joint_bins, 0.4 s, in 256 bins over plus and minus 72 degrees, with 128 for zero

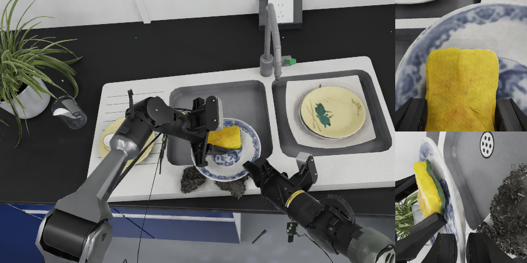R joints 44 88 -40 1 -19 90, 305 2 156, 67 63 -40, -27 -29 -92, 5. L joints -15 106 -87 -36 61 86, 384 76 163, 16 -58 -80, -99 -9 -14, 45. Camera 19 -8 855, 48 17 -86, 7 -98 -16

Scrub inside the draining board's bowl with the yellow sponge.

128 128 129 126 127 129 0 125 121 138 128 132 122 107
